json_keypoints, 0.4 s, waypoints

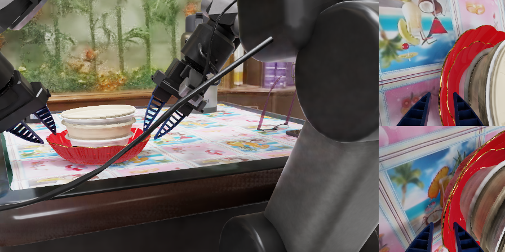R 338 106 53, 20 53 -83, 17 81 56, 22. L 374 312 53, 39 -58 -72, -17 -81 56, 25. Camera -490 409 222, 89 -42 -18, -42 -91 0
{"right": {"points": [313.7, 42.8, 152.6, 334.1, 88.8, 41.6, 341.1, 123.2, 65.3]}, "left": {"points": [327.6, 381.2, 139.1, 370.3, 293.8, 65.2, 378.1, 330.4, 40.2]}}

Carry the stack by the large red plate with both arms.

{"right": {"points": [315.2, 48.7, 145.3, 337.8, 103.7, 40.6, 341.3, 119.9, 51.8]}, "left": {"points": [333.2, 374.4, 129.9, 377.9, 297.1, 49.2, 381.4, 313.3, 38.0]}}
